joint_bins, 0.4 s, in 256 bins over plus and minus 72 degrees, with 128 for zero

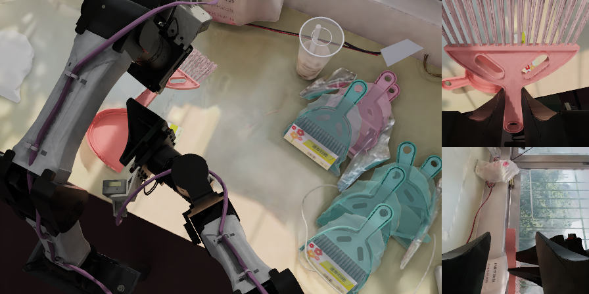R joints 54 109 57 51 -23 -91, 300 232 200, 23 97 -2, 1 2 100, 51. L joints -2 109 116 -83 4 14, 366 216 208, 24 -7 -97, -27 -96 0, 18. Camera 116 -26 952, 25 11 -96, 42 -91 0

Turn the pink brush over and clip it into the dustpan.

128 128 128 127 128 127 148 128 128 128 128 128 128 0
